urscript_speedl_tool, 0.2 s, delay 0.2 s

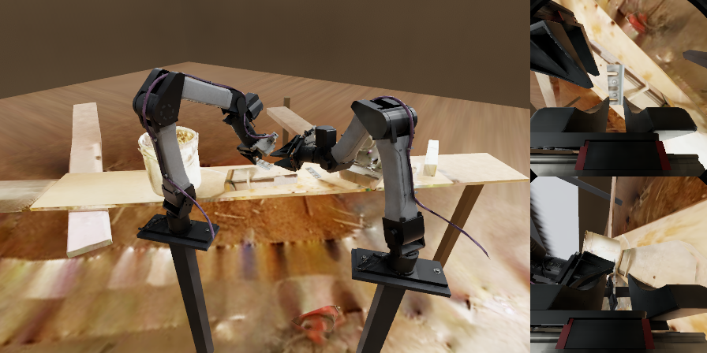R 39 477 897, -83 16 54, 32 92 22, 42. L -28 481 889, 47 88 3, -66 37 -66, 27. Camera 586, 0 53 85, 100 0 0

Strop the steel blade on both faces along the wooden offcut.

speedl(in_tool([-0.001, 0.001, -0.003, 0.00, 0.00, 0.00]), a=5) # right
rq_move(133) # right
speedl(in_tool([0.000, 0.000, 0.000, 0.00, 0.00, 0.00]), a=5) # left
rq_move(255) # left
